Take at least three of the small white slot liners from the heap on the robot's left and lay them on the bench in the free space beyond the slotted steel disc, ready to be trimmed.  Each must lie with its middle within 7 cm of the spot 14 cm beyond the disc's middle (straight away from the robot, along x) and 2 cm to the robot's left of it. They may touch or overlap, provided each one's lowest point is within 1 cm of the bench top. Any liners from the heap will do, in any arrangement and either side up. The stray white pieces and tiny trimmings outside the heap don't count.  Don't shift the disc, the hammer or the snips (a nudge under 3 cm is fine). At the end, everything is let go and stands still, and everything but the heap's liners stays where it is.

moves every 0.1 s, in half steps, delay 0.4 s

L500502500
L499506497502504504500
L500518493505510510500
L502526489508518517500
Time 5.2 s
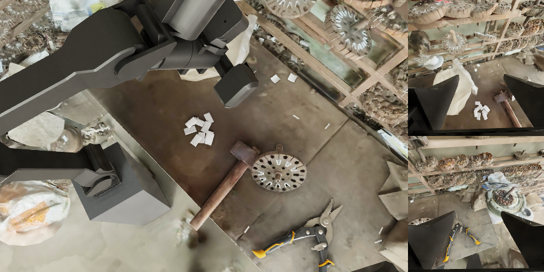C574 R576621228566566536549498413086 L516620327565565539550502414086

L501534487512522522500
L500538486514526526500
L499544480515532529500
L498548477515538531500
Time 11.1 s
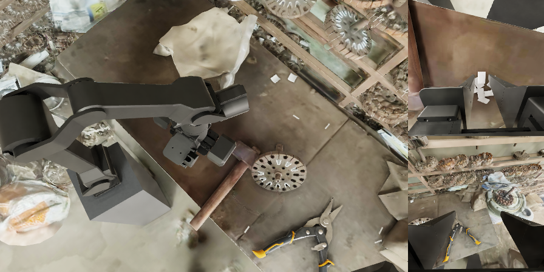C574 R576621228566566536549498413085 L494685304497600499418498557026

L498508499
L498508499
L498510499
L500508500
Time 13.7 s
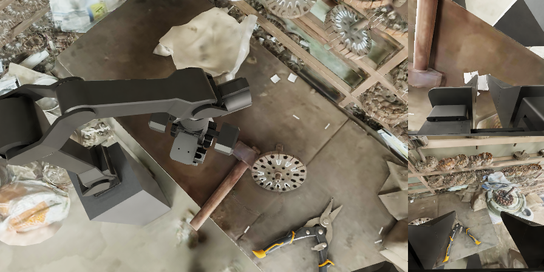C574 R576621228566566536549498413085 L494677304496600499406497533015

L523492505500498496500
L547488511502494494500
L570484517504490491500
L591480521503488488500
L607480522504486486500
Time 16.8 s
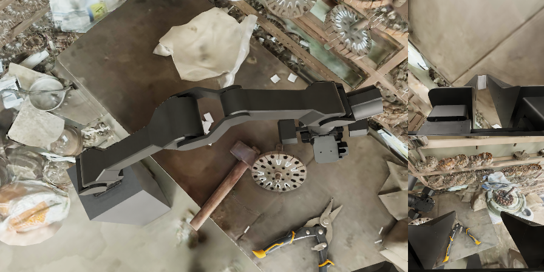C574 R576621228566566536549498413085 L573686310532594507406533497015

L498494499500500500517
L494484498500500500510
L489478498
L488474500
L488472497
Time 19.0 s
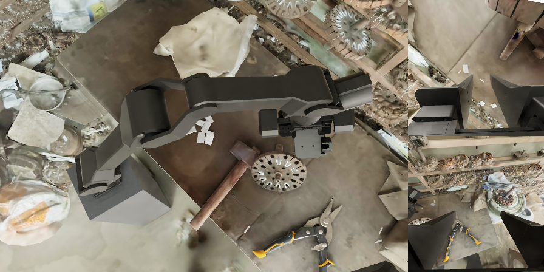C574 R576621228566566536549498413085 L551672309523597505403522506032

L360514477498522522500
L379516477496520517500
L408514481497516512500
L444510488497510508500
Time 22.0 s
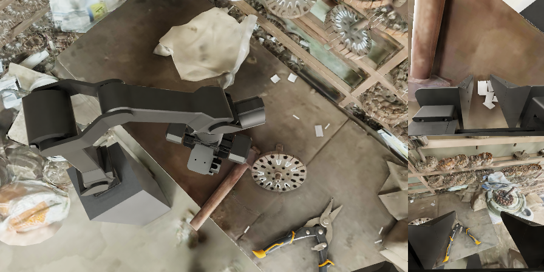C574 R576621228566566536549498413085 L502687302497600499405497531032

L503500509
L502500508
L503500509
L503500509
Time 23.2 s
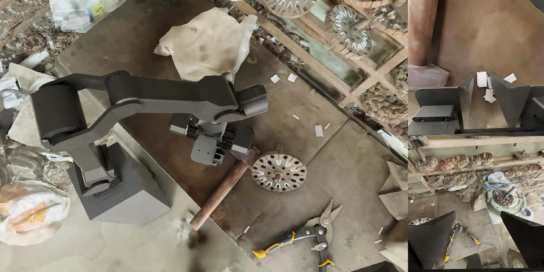C574 R576621228566566536549498413085 L503688307497600499405498531032

hold
L500502500500498500477
L500504500500498500477
L500494500500500500491
L497484501
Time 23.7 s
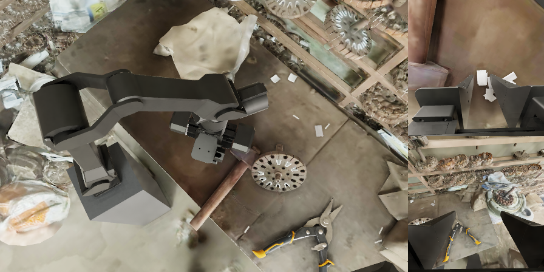C574 R576621228566566536549498413085 L504688307497600499405498531032

L497474501
L500470500
L500480500500498500506
L500480500
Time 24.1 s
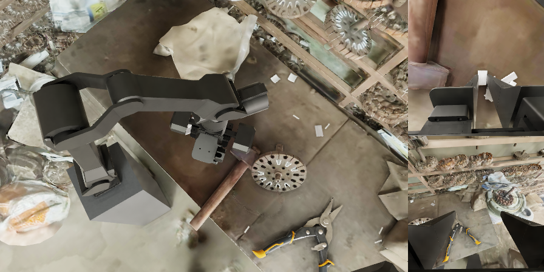C574 R576621228566566536549498413085 L504687307497600499405498531013

L500474500
L502468501
L500476500
L500488500
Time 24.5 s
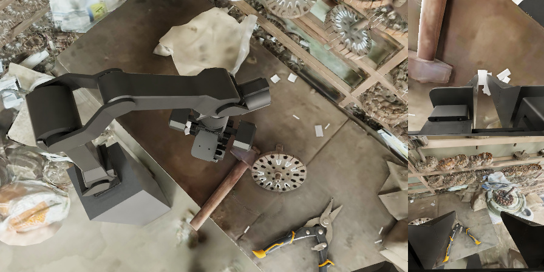C574 R576621228566566536549498413085 L504682308497600499405498531014

hold
hold
hold
L506498502
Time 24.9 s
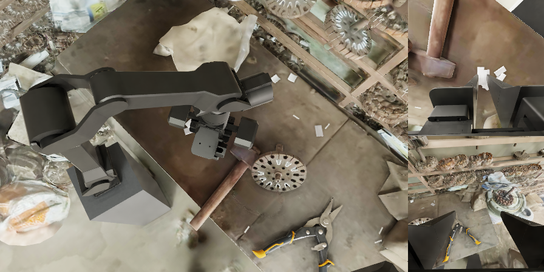C574 R576621228566566536549498413085 L504677307497600498405497531014

L520494506501496498500
L537490509502490497500
L556488512502486494500
L572486513502482494500
L585484516502478494500
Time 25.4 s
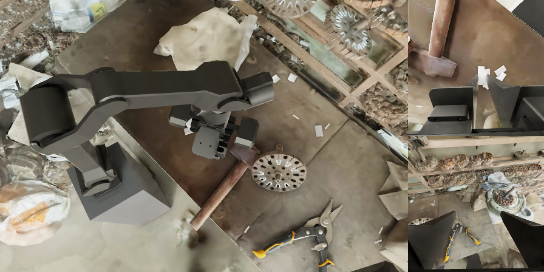C574 R576621228566566536549498413085 L506677308497600499405498530014

L593486515501476491500
L600488515500474488500
L602490511500472488500
L602494508499472490500
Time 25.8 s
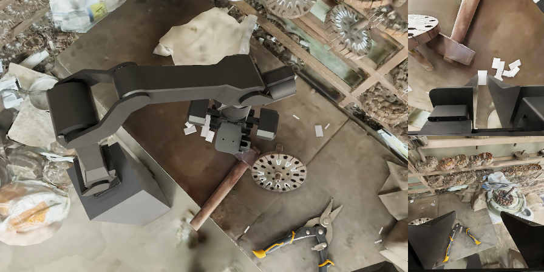C574 R576621228566566536549498413085 L520674311501600500402501518014

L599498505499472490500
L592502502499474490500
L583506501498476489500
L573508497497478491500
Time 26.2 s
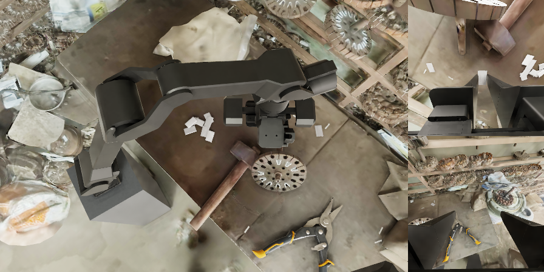C574 R576621228566566536549498413085 L540673313508600502400508499014

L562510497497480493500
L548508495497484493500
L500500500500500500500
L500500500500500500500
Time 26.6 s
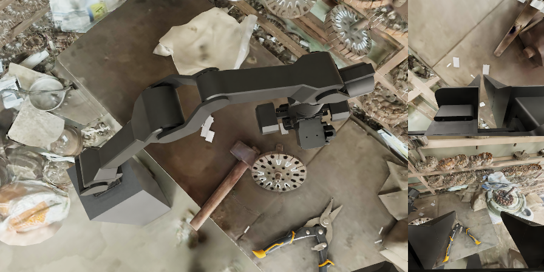C574 R576621228566566536549498413085 L557675313515599504403515482011

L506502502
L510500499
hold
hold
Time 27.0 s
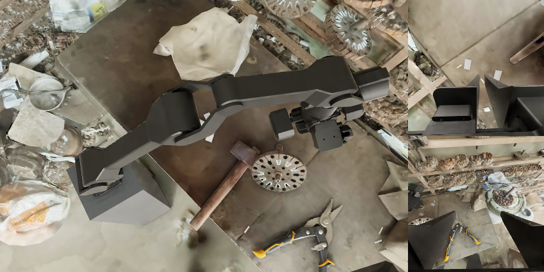C574 R576621228566566536549498413085 L561675313516599504404517478009

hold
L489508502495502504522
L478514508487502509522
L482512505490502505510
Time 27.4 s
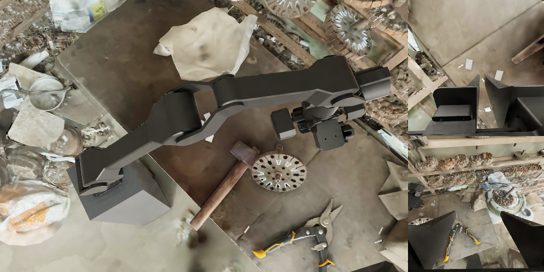C574 R576621228566566536549498413085 L563675313517598504405517476009

L482510505490502505500
L481512504488502507500
L483510504491502506500
L485512505491502506500
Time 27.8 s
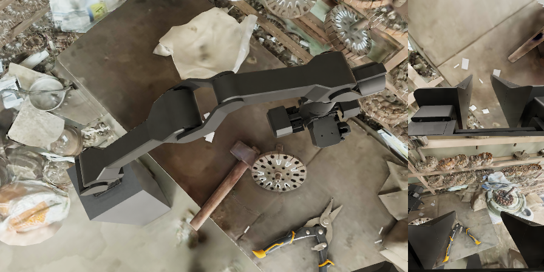C574 R576621228566566536549498413085 L559677314513599498404512476031

L483512504488502507500
L482510505488502507500
L485510505491502503500
L489512502491502503500
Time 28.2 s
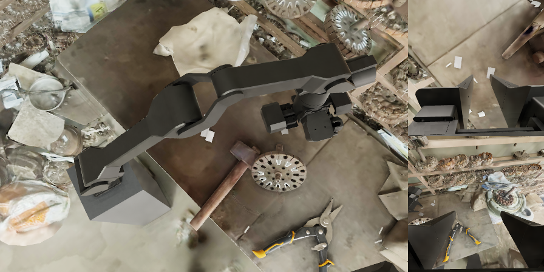C574 R576621228566566536549498413085 L557679314510599492403508477031

L488514504490500505500
L487514506492500505500
L488518507494500506500
L490522505493500507500
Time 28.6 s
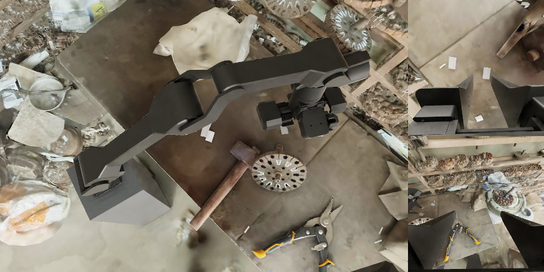C574 R576621228566566536549498413085 L555680314508598485402505479031

L493518503491500506500
L500500500500500500500
L500500500500500500500
L497508501
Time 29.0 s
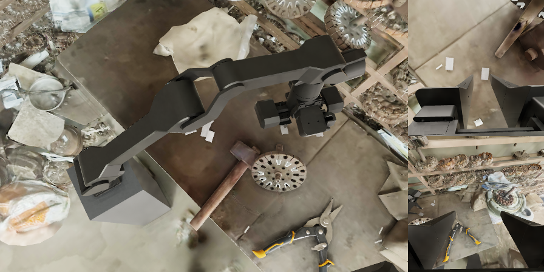C574 R576621228566566536549498413085 L553682314504598480402500479031

L496508500
hold
hold
hold
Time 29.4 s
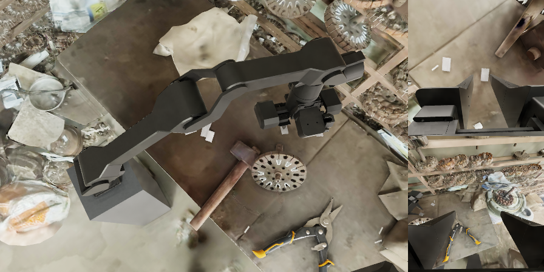C574 R576621228566566536549498413085 L552684314502598479402497479031

hold
L500502500506498502500
L499502502511496505500
L499502502517494506500
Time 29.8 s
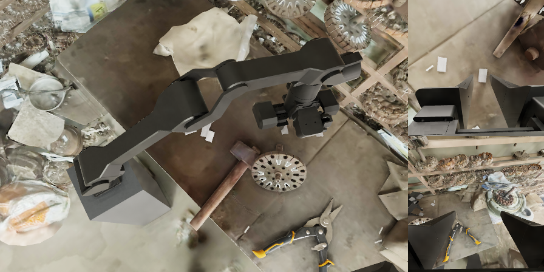C574 R576621228566566536549498413085 L552684314502598479402497479031

L497502505520492506500
L495504504520492506500
L496506507518492505500
L498506503511494505500
L500504504506496502500
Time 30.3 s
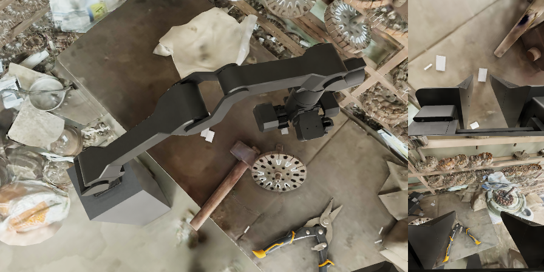C574 R576621228566566536549498413085 L551685314499599489403496476031

L499506502
L499510502
L502506501
L500506500
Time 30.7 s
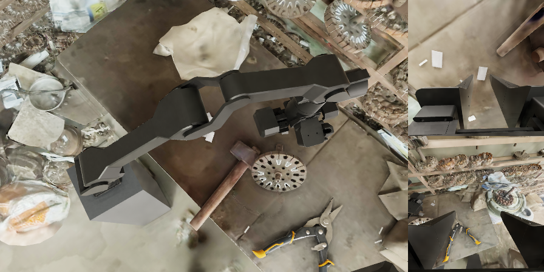C574 R576621228566566536549498413085 L551686315496600498404496472031

L500508500
L500510500
L500506500
L500504500
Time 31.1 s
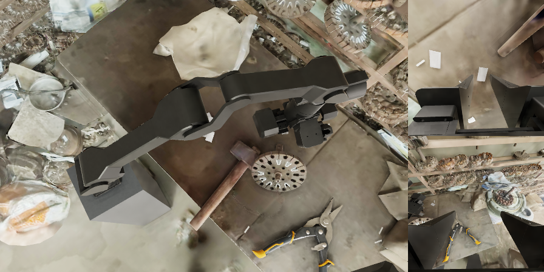C574 R576621228566566536549498413085 L550687315496600498404496472031

L500504500
L500504500
hold
hold
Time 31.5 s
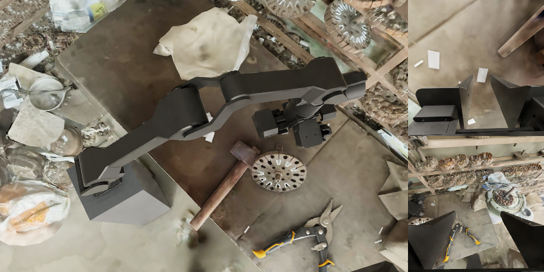C574 R576621228566566536549498413085 L550688315497600498404496472031

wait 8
L498506499
L498506499
L500504500
L500504500
L498504499
L498504499
L500504500
L500504500
L500504500
L498506499
L498504499
L498504499
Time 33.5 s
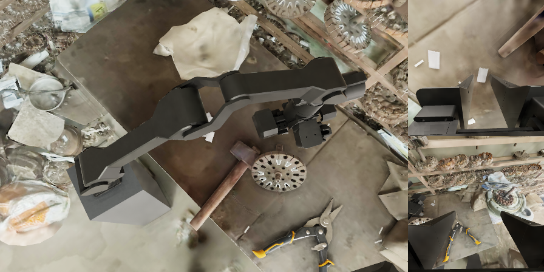C574 R576621228566566536549498413085 L551688315497600498404496472030

L500504500
L499504502
L498504499
L498506499501498503479
L498506499499498502479
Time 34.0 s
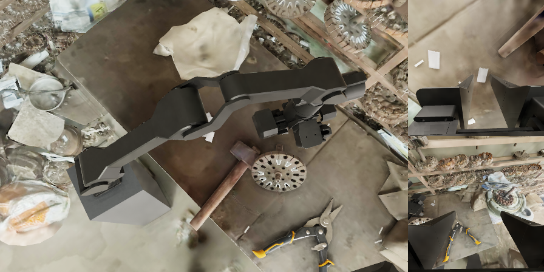C574 R576621228566566536549498413085 L551688315497600498404496472030

L500504500500500500491
L492504497
L494504498
L494504498
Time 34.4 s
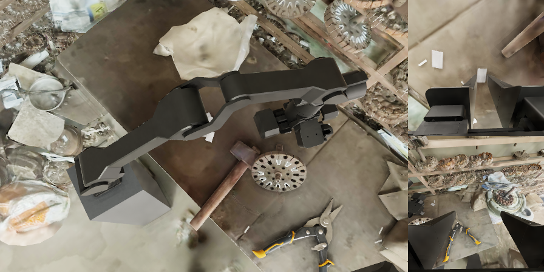C574 R576621228566566536549498413085 L552688316499600499404499471014

L494494498499500502506
L496484500
L505482496501500498500
L519478496503502492500
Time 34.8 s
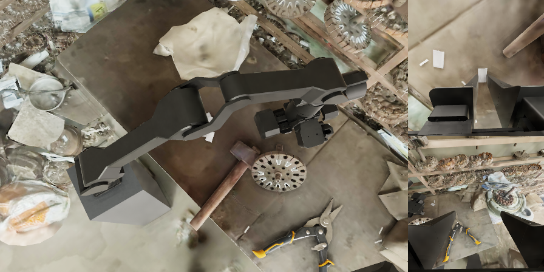C574 R576621228566566536549498413085 L552688316499600499404499471014

L527478496505502489500
L518484498503502492500
L518492498503502492500
L521494497502502489500
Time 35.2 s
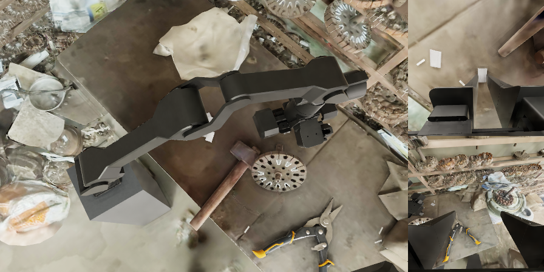C574 R576621228566566536549498413085 L552686315499600499404499472014

L524494496502502489500
L521494497502504489500
L517494496503504492500
L517494496503502492500
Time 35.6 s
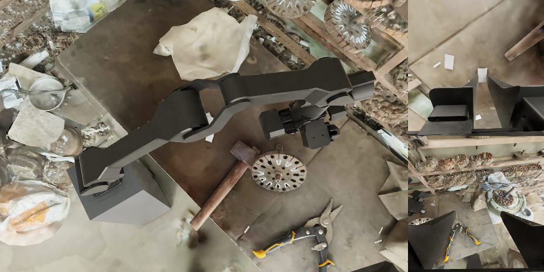C574 R576621228566566536549498413085 L556685315505600501404505473014

L517492496503502492500
L511496498
L508498498500500496500
L509498497
